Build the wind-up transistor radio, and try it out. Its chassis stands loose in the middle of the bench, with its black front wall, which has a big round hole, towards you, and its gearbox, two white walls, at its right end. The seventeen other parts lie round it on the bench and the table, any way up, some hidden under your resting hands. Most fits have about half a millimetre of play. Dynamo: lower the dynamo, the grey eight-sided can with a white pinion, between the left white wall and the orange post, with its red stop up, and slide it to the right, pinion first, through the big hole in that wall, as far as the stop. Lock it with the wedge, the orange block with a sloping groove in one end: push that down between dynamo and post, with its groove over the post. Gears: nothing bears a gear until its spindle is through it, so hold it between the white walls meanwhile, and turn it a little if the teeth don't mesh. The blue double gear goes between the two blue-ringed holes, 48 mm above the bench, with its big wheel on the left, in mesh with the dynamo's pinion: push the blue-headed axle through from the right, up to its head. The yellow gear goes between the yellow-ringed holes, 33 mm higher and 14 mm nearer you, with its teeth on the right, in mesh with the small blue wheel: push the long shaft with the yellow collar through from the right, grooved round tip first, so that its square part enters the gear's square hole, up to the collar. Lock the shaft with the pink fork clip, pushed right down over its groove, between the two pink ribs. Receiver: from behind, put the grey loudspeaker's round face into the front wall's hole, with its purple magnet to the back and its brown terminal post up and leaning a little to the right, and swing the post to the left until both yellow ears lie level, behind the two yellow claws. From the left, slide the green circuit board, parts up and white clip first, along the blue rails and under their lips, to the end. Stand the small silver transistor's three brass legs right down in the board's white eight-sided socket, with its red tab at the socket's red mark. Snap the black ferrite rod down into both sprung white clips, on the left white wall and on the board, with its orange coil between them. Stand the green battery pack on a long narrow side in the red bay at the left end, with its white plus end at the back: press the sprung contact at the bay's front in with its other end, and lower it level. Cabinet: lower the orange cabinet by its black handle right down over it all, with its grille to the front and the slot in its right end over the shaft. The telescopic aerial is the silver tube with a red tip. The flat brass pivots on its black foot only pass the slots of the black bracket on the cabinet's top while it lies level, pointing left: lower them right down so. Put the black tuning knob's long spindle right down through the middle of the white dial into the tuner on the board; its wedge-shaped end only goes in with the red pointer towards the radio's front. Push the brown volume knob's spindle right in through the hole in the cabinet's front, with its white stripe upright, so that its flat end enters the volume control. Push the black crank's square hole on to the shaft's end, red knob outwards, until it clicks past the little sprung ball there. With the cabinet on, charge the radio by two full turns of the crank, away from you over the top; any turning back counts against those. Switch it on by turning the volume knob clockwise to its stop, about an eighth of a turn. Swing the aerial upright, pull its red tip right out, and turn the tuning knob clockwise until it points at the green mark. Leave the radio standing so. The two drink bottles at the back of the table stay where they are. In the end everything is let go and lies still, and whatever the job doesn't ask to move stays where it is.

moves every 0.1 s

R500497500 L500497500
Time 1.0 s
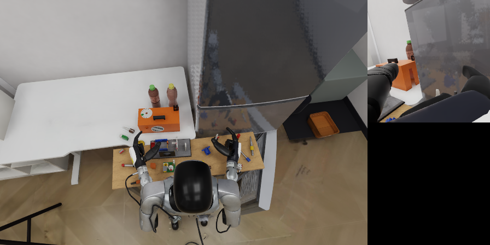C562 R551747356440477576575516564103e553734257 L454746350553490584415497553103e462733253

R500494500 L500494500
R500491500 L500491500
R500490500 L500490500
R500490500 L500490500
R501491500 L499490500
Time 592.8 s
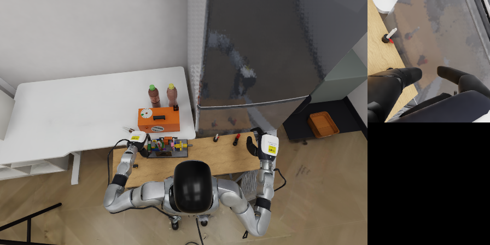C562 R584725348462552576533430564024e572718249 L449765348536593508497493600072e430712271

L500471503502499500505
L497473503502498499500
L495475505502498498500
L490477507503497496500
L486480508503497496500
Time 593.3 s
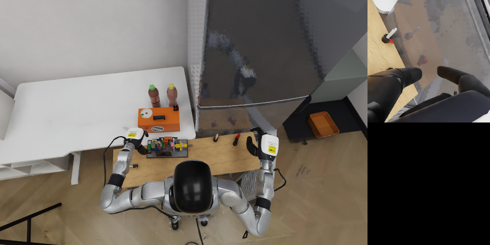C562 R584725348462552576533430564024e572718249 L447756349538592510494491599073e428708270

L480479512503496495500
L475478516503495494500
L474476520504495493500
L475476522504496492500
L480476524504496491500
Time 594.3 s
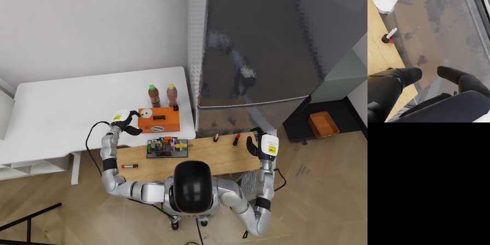C562 R584725348462552576533430564024e572718249 L440738371561576523484484597073e430709287

L529487523501501488500
L523488518501501491500
L525489517501501491500
L530490517501502491500
L534490517502502491500
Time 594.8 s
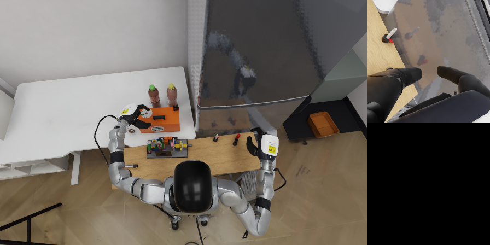C562 R584725348462552576533430564024e572718249 L452735379571567521484486598073e433711295

L526491513502502493500
L522494511502502494500
L521495510503503495500
L518497509502502495500
L514497508503502497500
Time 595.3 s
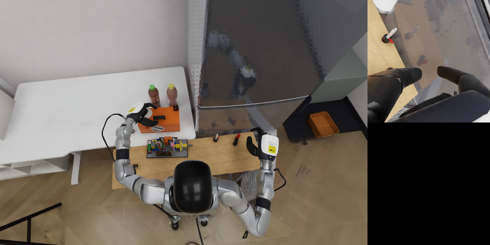C562 R584725348462552576533430564024e572718249 L460737383577561520485487598073e436714299

L513496507503502497500
L507496505502501498500
L503497503
L500498502501500500500
L499498501501500500500
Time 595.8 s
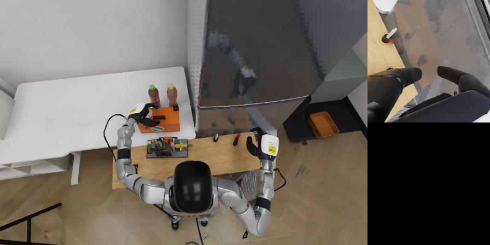C562 R584725348462552576533430564024e572718249 L461739383577560520485487598073e438715299

L499499501500500500500
L500497502
L501495502
L503493502
L504492502
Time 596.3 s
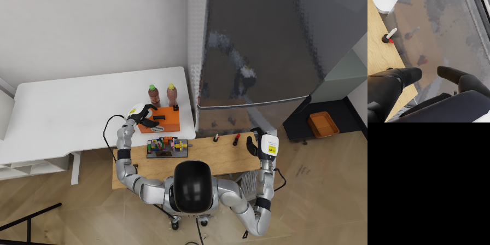C562 R584725348462552576533430564024e572718249 L460740383577560520484489598073e438715299

L504492502
L504492502
L503493502
L502494502
L502495502
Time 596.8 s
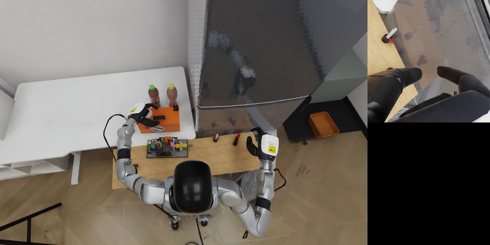C562 R584725348462552576533430564024e572718249 L461739383577560520485487598073e438714299

L501497501
hold
hold
hold
L502506501500500500460
L505512501500500500460
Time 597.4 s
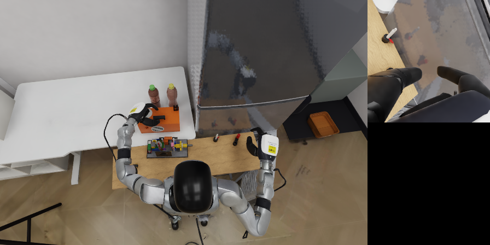C562 R584725348462552576533430564024e572718249 L462739383578560519485487598061e438714300

L504513502500500501477
L503514501
L502514500
L503513500
L502512500
